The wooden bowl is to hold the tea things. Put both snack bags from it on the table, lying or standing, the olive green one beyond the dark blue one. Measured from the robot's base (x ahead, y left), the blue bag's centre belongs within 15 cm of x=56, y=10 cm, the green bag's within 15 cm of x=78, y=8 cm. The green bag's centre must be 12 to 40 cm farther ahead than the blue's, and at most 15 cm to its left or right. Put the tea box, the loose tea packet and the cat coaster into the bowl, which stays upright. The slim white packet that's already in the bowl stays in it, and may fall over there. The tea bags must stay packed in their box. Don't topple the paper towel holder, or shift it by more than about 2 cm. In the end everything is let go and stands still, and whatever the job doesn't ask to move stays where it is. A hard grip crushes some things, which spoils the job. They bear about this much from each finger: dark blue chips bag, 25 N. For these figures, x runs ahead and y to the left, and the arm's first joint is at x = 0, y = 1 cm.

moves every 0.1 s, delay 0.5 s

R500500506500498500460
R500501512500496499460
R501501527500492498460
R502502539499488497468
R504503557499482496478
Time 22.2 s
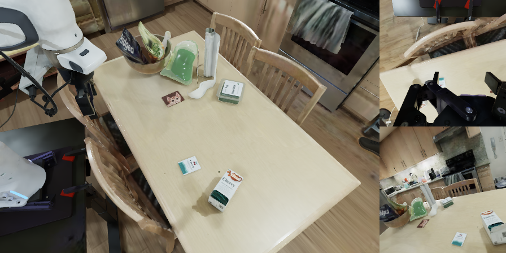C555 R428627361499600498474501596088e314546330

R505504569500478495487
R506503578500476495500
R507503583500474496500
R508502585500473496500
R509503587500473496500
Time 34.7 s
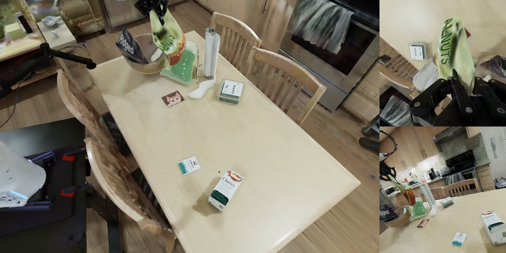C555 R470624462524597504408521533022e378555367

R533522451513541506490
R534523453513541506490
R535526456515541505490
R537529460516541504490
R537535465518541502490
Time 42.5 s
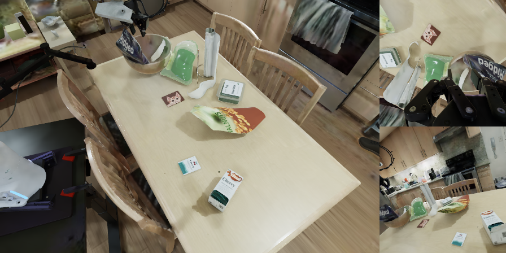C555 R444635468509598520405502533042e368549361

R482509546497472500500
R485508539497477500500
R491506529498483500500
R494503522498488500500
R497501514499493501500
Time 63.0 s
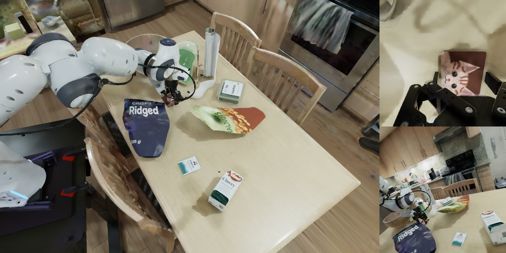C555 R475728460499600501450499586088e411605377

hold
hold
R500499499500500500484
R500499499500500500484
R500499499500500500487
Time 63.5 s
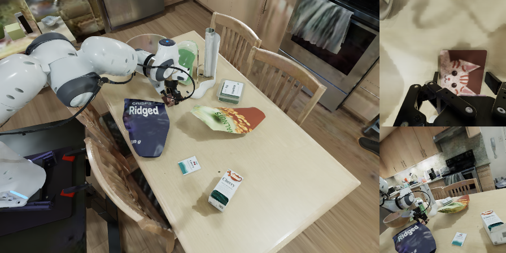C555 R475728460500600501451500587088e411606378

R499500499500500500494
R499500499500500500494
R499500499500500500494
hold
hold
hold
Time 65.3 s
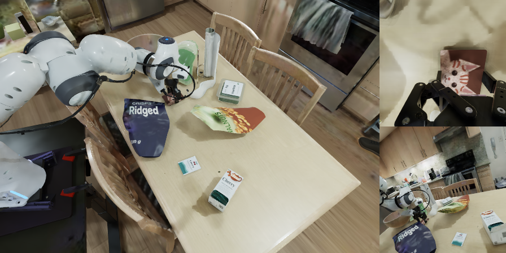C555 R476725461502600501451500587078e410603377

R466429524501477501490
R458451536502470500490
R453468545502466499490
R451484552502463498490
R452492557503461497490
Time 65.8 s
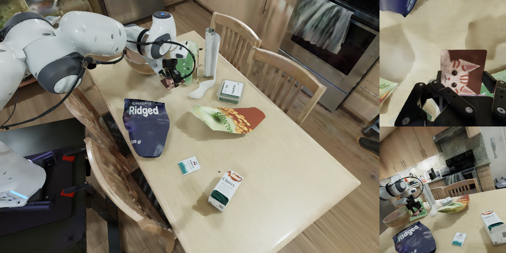C555 R476697465505600503445500584078e406589375

R456496560504461496490
R460497563505461495490
R463499565506461495490
R465499568506461496490
R469504567506463496490
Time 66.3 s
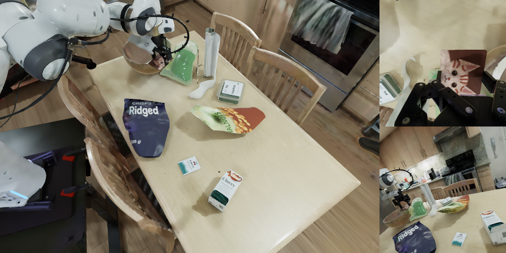C555 R460680481505600508419499559078e400580377

R473509565506465496490
R481526557505471497490
R488541550505477498490
R498557539504485499490
R506567530503491500490
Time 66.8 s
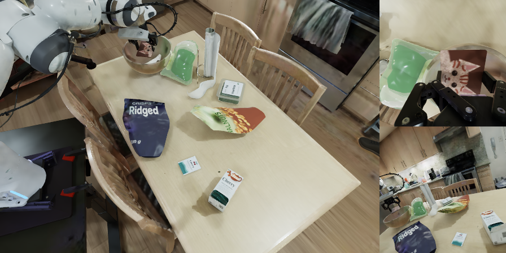C555 R441679502505599515401503515078e396583384

R512565522503495499490
R514559518502496499490
R513547515502497498490
R512538514502498498490
R511528512502498498490
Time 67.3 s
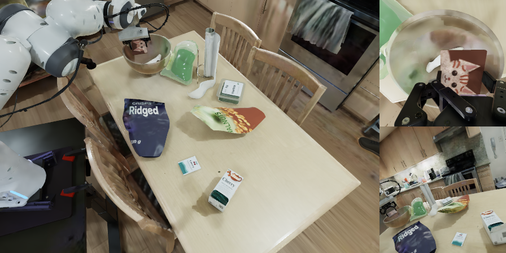C555 R431690517503598520401506485078e394595394

R511522510
R511514509
R511508508
R511504507501499498514
R510503506501499498510
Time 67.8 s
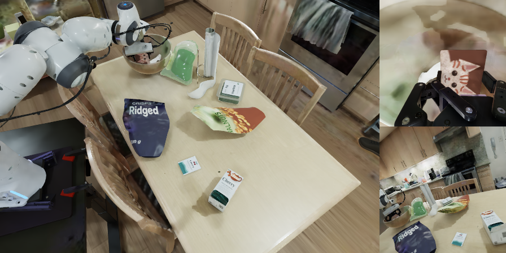C555 R431710520501598521402505483078e394610399

R510503505500499498510
R509503504500499498505
R507501503
R505500501
R503498500
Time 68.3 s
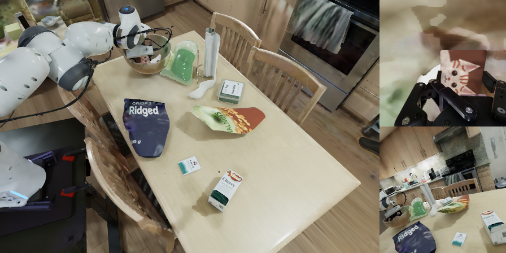C555 R431714521501598522402505483078e394614400

R501498498
R500498498
R499499498
R498499498
R498499499
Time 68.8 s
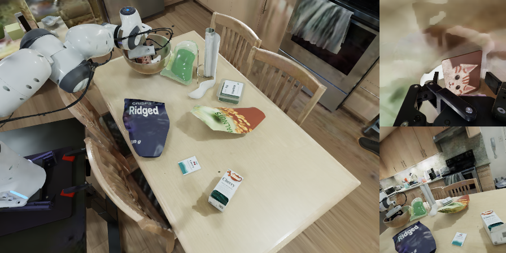C555 R434715523503597523402507482088e393617401

hold
hold
hold
hold
hold
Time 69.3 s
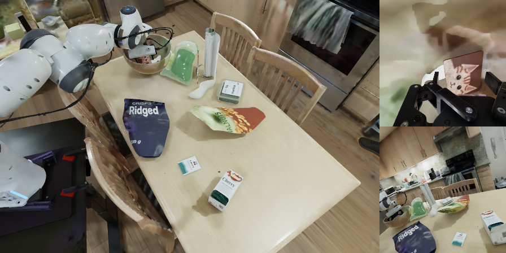C555 R434715523503597522402507482088e392617401

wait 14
R501494498
R501487497
R500471496
R498458494
R496439491
R494426487
R496422479499502502500
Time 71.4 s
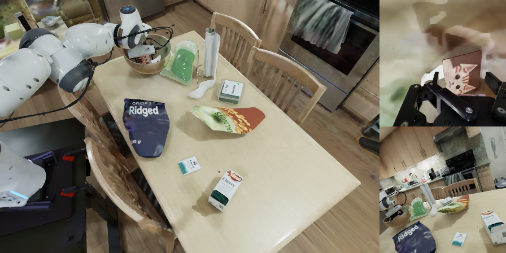C555 R434714522503597522402507481088e393615401

R498424471499503502500
R504440457499506503500
R509456445498509503500
R516477431498513503500
R520490423498516504500
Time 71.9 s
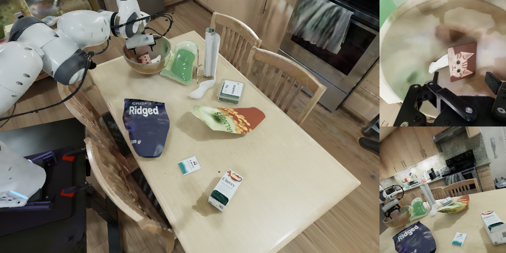C555 R435696521504597523402508482088e394604397

R523497420499518504500
R524499420500519503500
R524498422501519502500
R524497424501519502500
R525495426501519501500
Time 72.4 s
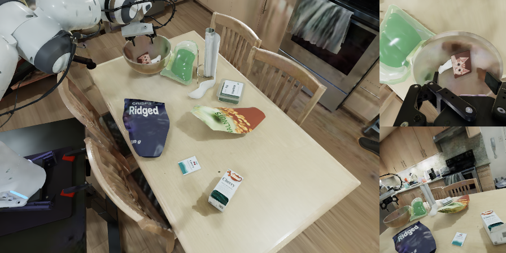C555 R441677504504598519401506492088e396583384

R527494427501519501500
R528493429501519500500
R529493430501519500500
R530493432502519500500
R531493434502519499500
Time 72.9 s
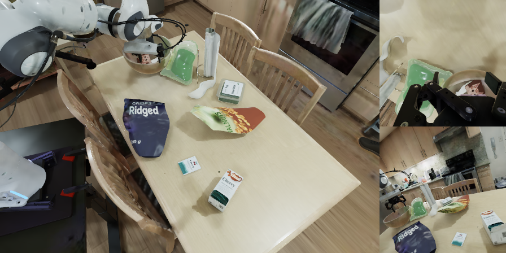C555 R452679472503599514401501516088e397569367

R532493435502519499500
R532493436502519499500
R533493437502518499500
R535493438502518499500
R536494439501518499500
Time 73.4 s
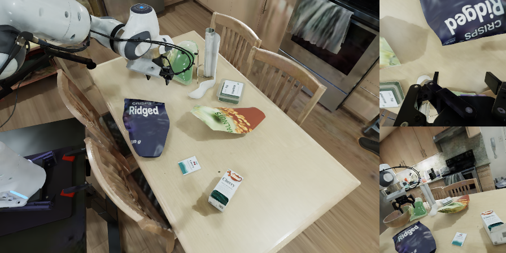C555 R464680440503600509408499540088e393561355

R537494439501518499500
R538495439501518500500
R538495439501518500500
R538499440501517500500
R539503442500517501500
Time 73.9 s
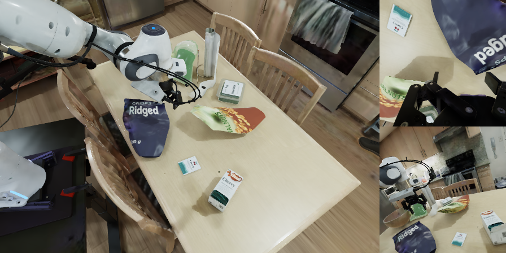C555 R475681408502600505421499562088e390557346

R537516453500516501500
R537530464501515501500
R533549482502512500500
R531563494502510500500
R529570505502507498500
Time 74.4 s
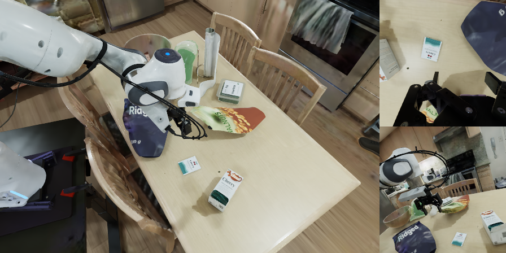C555 R486683377502600502439500579088e390557339

R528571512501505498500
R527563516500503497500
R527554517500501497500
R527539516500500496500
R526528514500500496500
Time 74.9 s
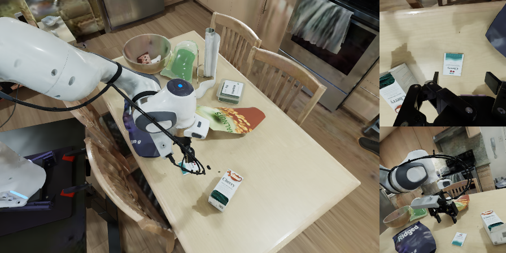C555 R490695359498600500456499590088e397562335

R526517513500499495500
R525509513500498495500
R523505513500498495500
R522504513500498496500
R521504513499498496500
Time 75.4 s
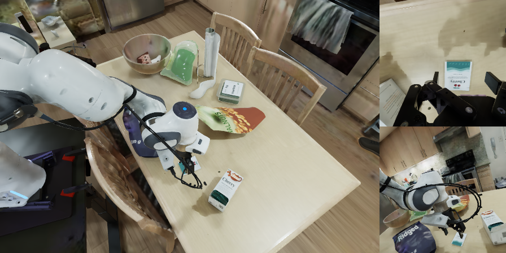C555 R490716360496600501461498592088e407573336

R521504513499498496500
R519504512500498496500
R514504508
R509502503
R505501498
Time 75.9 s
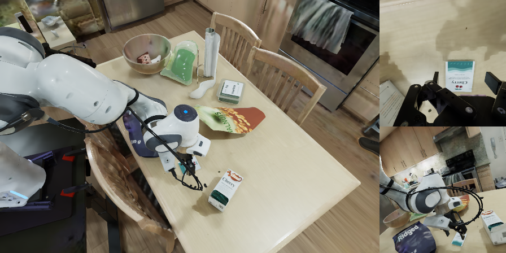C555 R492718360497600501462498592088e409576336

R502499498
R499498499
R498498500
R497498500
R497498500
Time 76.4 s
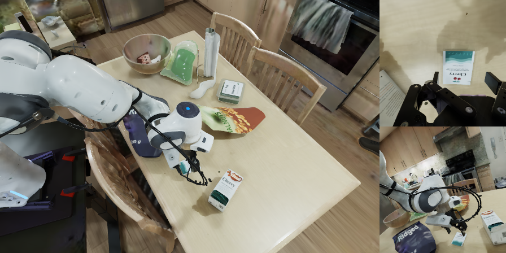C555 R497720363500600501460500592088e411578338

R497498500
R497498500
R497498500
R497498500
R497498500
R496504499
R495508498500501501500
R494511498
R496513497
R497514497
R499514497
R500514498
R501514498
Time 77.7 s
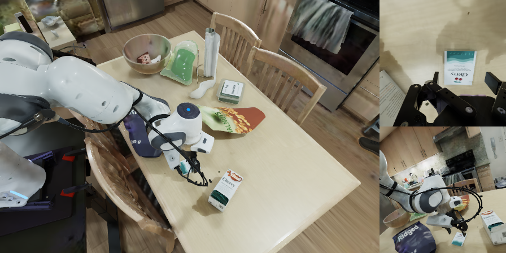C555 R496720363500600500460500592088e411579338

R502514498
R502512498
R503509498
R504507499
R504506499
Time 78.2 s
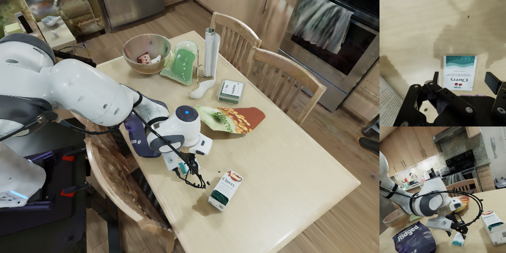C555 R495723363500600501460499592088e412580338

R504506499
R504506499
R504505499
R504504499
R504503500
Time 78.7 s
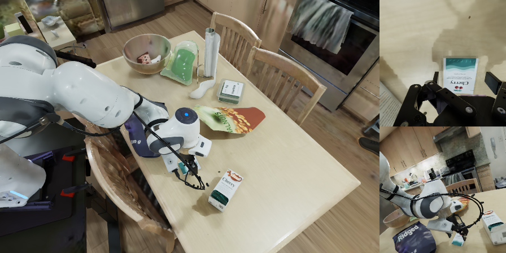C555 R494725362500600501460499592088e412581338

R503501501
R502500501
hold
hold
hold
hold
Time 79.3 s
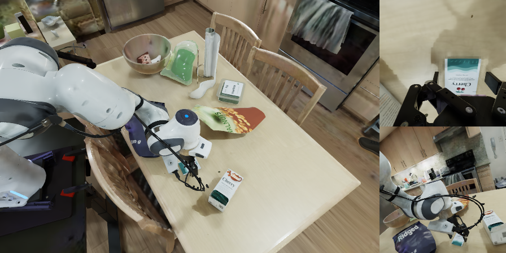C555 R495726362500600501461499592088e413582338

hold
R499499500500501500467
R499499500500501500467
R499499500500501500470
R499499500500500500479
R499499500500500500488
